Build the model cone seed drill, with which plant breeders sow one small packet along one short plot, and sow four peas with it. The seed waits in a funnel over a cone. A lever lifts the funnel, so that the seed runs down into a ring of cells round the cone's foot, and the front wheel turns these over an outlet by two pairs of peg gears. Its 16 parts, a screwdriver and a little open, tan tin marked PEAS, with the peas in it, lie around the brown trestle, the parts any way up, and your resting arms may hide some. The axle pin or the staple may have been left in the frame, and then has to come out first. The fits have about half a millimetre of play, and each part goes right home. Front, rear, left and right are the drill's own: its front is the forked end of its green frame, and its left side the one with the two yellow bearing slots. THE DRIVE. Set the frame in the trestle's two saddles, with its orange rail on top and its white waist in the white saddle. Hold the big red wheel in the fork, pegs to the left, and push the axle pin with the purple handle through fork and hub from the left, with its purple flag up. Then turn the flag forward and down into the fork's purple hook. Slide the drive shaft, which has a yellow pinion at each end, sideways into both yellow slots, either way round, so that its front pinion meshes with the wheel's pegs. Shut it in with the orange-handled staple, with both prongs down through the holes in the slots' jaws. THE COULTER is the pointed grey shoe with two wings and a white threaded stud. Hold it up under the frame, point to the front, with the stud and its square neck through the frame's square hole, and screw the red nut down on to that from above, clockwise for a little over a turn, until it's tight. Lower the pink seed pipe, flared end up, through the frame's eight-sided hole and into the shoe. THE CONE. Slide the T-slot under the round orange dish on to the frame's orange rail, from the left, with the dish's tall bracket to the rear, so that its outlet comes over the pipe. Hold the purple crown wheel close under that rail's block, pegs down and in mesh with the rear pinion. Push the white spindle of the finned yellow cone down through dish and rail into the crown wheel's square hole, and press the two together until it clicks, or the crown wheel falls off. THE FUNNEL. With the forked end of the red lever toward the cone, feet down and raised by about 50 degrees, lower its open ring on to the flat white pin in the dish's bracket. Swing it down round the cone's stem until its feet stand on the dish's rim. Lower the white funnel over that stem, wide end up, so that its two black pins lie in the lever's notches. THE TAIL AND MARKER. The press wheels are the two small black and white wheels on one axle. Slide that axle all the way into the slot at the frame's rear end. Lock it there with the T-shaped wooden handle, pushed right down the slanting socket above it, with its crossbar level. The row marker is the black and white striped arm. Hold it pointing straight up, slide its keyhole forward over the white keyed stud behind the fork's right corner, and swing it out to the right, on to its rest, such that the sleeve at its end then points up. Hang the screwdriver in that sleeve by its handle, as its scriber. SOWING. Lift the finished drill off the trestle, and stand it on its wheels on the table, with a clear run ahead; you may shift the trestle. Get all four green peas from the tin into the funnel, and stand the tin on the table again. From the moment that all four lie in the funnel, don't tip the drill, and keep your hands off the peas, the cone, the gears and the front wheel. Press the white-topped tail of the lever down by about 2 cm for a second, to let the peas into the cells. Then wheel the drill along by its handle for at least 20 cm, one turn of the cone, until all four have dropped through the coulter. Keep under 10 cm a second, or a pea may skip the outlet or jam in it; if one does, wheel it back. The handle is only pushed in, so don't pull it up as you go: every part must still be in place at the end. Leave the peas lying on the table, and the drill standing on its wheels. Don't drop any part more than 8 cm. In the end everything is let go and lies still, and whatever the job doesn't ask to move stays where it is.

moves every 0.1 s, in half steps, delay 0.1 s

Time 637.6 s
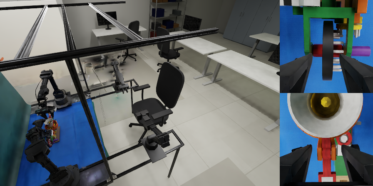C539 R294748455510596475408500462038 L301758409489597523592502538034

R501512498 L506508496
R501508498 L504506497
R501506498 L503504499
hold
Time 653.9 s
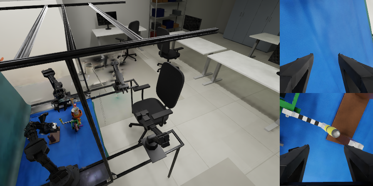C539 R314741470492593464438467429045 L328742418546581536587450502031

R452524447506486520500 L490494484524504491500
R447528444507484523500 L490494484528506493500
R452528451506486520500 L491496487525502494500
R449532454508486521500 L490498489526502497500
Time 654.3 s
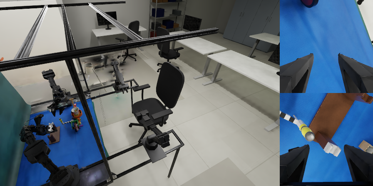C539 R306744460484592465451462421045 L325739416548574547586451490031

R443536451511482523500 L490500489528504498500
R449534458510486520500 L489502490525502499500
R444538460511488519505 L488502492524500500500
R439542460512484521505 L487504494527500504500
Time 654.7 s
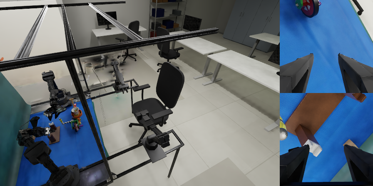C539 R297749453476592468466461415046 L323737414546568557588457480031

R444538465513484519500 L487504494523500502500
R438540467514486518500 L487506494524500505500
R436542467516484518500 L486508496526500506500
R439538469514486518500 L488510497524500505500
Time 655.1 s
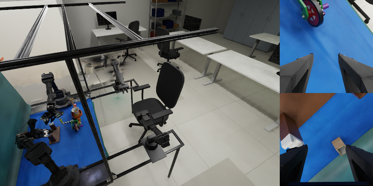C539 R288755446470591471481465408049 L320735413543562566590468472031

R436540472516486517500 L488510497523500507500
R433542473518484517500 L486512496524500509500
R435538478517486515500 L488512497521498508500
R432538481517486515500 L488514497520498509500
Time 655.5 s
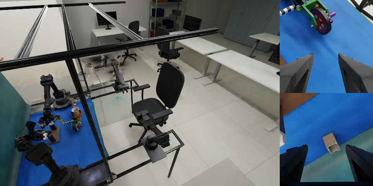C539 R278762441463590476495473404049 L318735412538556574592482466031

R427540481519484516500 L488516497521498512500
R433538484517486515500 L490516498518498509500
R430536485518486513500 L496518498515498505500
R427538486520484514500 L500518500514498504500
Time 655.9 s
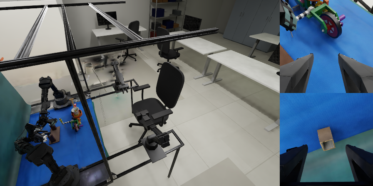C539 R266768437457589481510484402049 L316735412531551580593498464031

R428536488520486514500 L501516498513498501500
R434532491517488510500 L501516498508498497500
R444528491514490509500 L501514498503498493500
R452524493512490508500 L502514501502498492500
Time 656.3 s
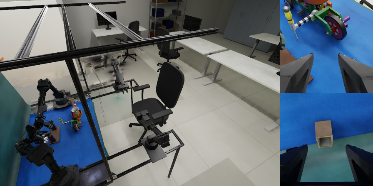C539 R256773435454587486519494402049 L316736411529549582593504464031

R460520496511492505500 L502512501502498492500
R468516498509494504500 L503512499502498490500
R475516501507498503500 L501512498502498492500
R481518502505500503500 L500510500
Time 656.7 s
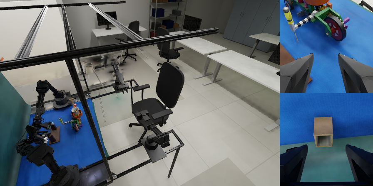C539 R251777433452587487525500403049 L316737411530547583594502465031

R483518503 L500506500
R482518505
R480518506505502503500
R481518507505502503500
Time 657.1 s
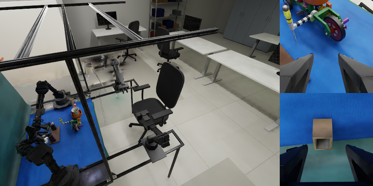C539 R250779433452587488526500403049 L316737411530547583594501465031

R485512508
R489506506
R489504506
R488504507
R490504506
R492502507
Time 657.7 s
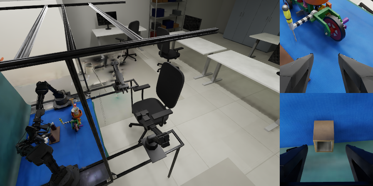C539 R249780433451587489525501403049 L316737411530547583594501465031

R495502506
R497502505
R498502504
hold
R498502504
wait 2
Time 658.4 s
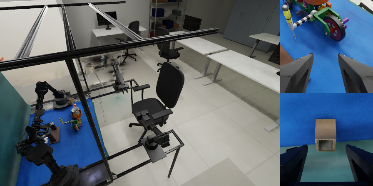C539 R248780433451586489525502403049 L316737411530547583594501465031

hold
hold
R492514494498498499513
R481528489494498499513
R483526490495498497507
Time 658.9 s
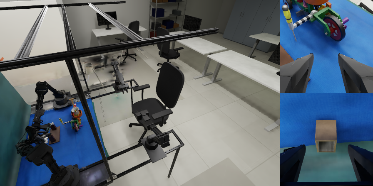C539 R247782433451586488526502403061 L316737411530547583594501465031

R483526494
R485526499500502500500
R487528500
R492516498
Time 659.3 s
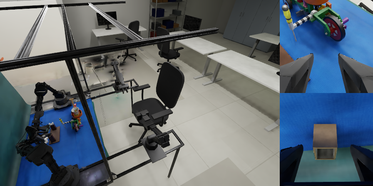C539 R244786432451586488526501404061 L316737411530547583594501465031

R494514499
R494516499
R494518499
R492518498
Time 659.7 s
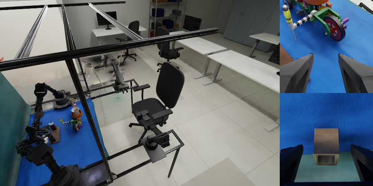C539 R242789432451586488526501403061 L316737411530547583594501465031

R494512499
R496510500500502500500
R496512500
R498508499
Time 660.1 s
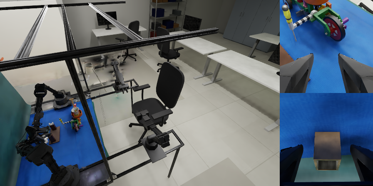C539 R242791432451586488526502404061 L316737411530547583594501465031

R498504499
hold
hold
hold
hold
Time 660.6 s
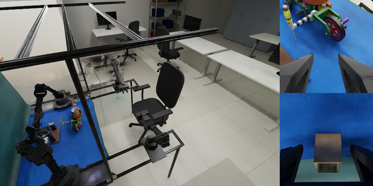C539 R241791432451586489526502403061 L316737411530547583594501465031

hold
R501502498500500500460
R500502500502500501460
R501500498500500500460
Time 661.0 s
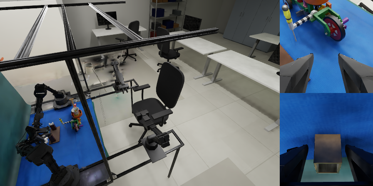C539 R241792432451586489526502403032 L316737411530547583594501465031

R502498496500500500469
R501498498500500500469
R501498498500500500469
R500498496
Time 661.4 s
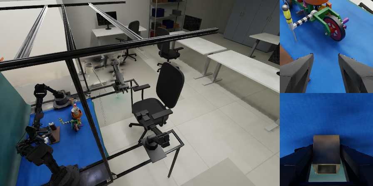C539 R241792432451586489526502403032 L316737411530547583594501465031

hold
hold
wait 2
R498484504502500501490
R498472508505500503490
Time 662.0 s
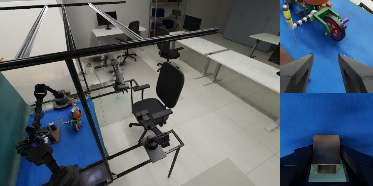C539 R241792432451586489525502403032 L316737411530547583594501465031

R511440501499504502490
R523410489490508502490
R540378477479512501490
R553366472475514501490
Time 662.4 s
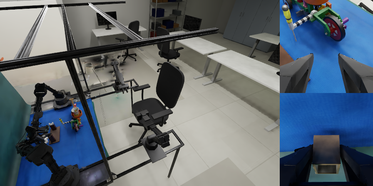C539 R242784433449586493521504402032 L316737411530547583594501465031

R563362474471514500490
R567362481472514498490
R571364489471516495490
R576366498472516493490
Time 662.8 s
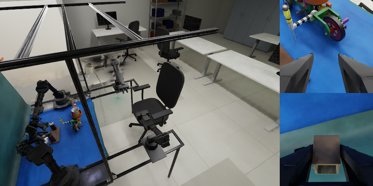C539 R253762429448584486509489401032 L316737411530547583594501465031

R585374507472516489490
R592378515473516487490
R602390522474514485490
R608398529476514484490
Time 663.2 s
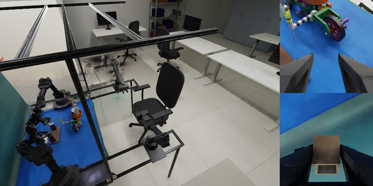C539 R265747431450585481498477403032 L316737411530547583594501465031

R600420532481512484490
R591438532483508485490
R583448530484508486490
R555458519489504490490
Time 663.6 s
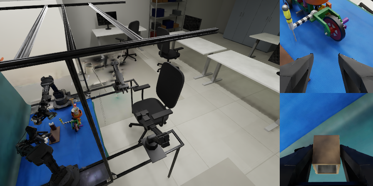C539 R283736437456587477488469406032 L316737411530547583594501465031

R558466523491504491490
R564474528490506489490
R580476536490506489490
R561476526491502491490
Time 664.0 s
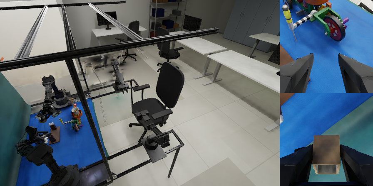C539 R292735440458588477483468407032 L316737411530547583594501465031

R560480528494502490490
R561486531494504490490
R573490537494506490490
R583496544495504491490
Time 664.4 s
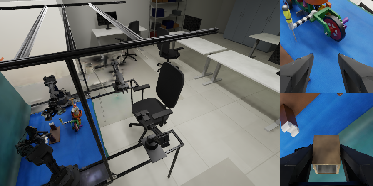C539 R302735445461589477478467408032 L316737411530547583594501465031

R582504545498504490490
R578512546499504493490
R551508528
R551510533500502496490
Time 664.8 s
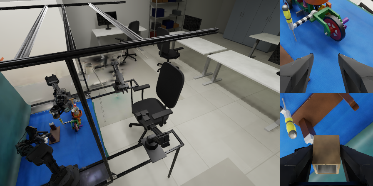C539 R315736452464591477474467409032 L316737411530547583594501465031

R554512541500506496490
R565516550500506496490
R553512538
R550512544501502498490
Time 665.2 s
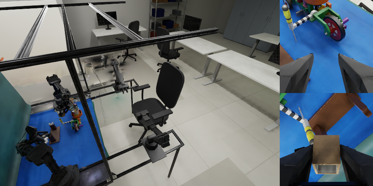C539 R323738459466591479470468410032 L316737411530547583594501465031

R550510548502506496490
R557510558502506496490
R546506544
R540502541501502498490
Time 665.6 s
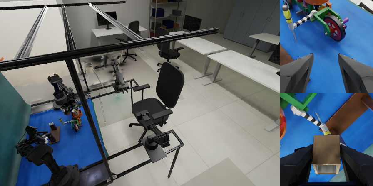C539 R331740467466592481467470411032 L316737411530547583594501465031

R535498539499504497490
R533498538499506497490
R534498536
R529498532
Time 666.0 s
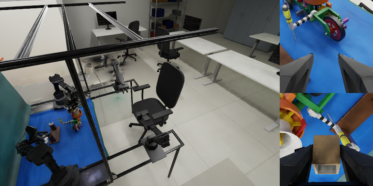C539 R336741473466593483464471412032 L316737411530547583594501465031

R519498520
R516494514499502497490
R514492513497504496490
R515492516
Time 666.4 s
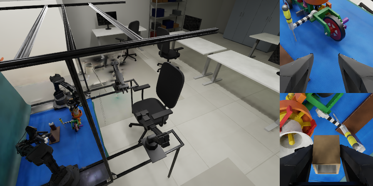C539 R339740476466593484463471412032 L316737411530547583594501465031

R518490517497502496490
R520490518
R517490515498502495490
R513492510
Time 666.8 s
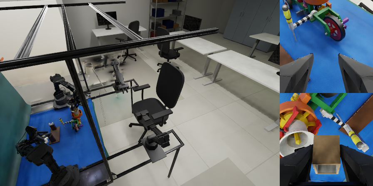C539 R341739479467593484461471413032 L316737411530547583594501465031

R508494506
R508494506
R506496505
R506494505
R506494505
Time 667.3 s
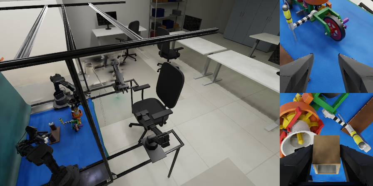C539 R341739479468593484460471413032 L316737411530547583594501465031

R506494505
R504494502
R500496500
hold
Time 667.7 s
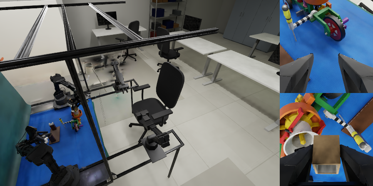C539 R342739480468593484460471413032 L316737411530547583594501465031

hold
R510498494486498491490
R520500490474496481490
R518498495466496478490
R508496502464496478490
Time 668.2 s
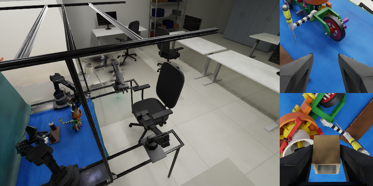C539 R344739478475593474458465416032 L316737411530547583594501465031

R500498504464498483490
R497500505463498485490
R495502506463498485490
R493504506463498485490
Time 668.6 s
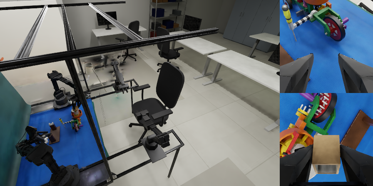C539 R345739478486587453453453426032 L316737411530547583594501465031

R491506505462500487490
R489510506463500489490
R489510506465500490490
R489510506467498491490
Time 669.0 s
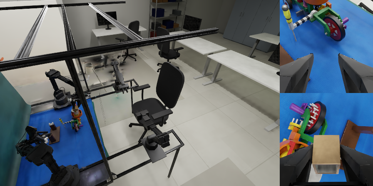C539 R345740479493575435446442439032 L316737411530547583594501465031

R488510503468498492490
R489512504469498494490
R489512504473500496490
R489512504475500497490
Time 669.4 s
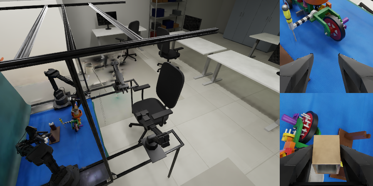C539 R343741480498561421440435452032 L316737411530547583594501465031

R491510505477498498490
R492510503477498498490
R492510503479498497490
R492512503481498498490
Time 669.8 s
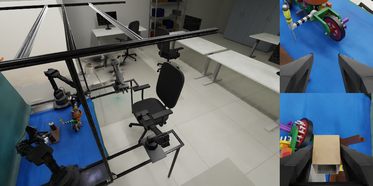C539 R342741480500551414437433461032 L316737411530547583594501465031

R492510503480500500490
R492510503480500500490
R491510505480500500490
R491514505482500500490
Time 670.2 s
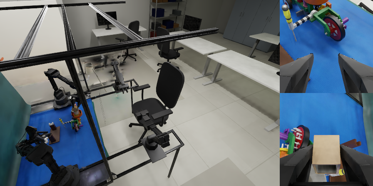C539 R342741481502541409433433468032 L316737411530547583594501465031

R491514505479500501490
R493514506479500501490
R494514504479500501490
R494512504479500501490
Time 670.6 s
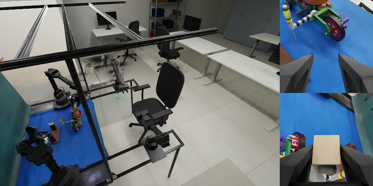C539 R341740481503530405430433477032 L316737411530547583594501465031

R493512506479500501490
R493512506477500502490
R492512507478500501490
R492514507478500501490
